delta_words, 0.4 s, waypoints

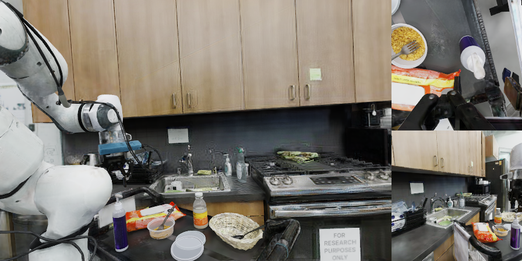R -318 218 758, 0 100 1, -85 0 -53, 58. Camera 459, 0 3 100, 100 7 0

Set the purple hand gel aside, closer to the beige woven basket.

R right 2 down 73 near 2 tipaway 0 open 1
